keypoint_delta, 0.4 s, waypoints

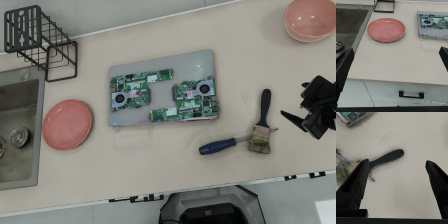R 184 546 205, -49 62 62, 65 -21 73, 66. L -373 519 -73, -19 16 97, 98 -2 20, 106. Camera 720, -17 93 34, 98 18 0

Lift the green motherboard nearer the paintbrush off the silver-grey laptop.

R406554635505521391431542423 L500500500
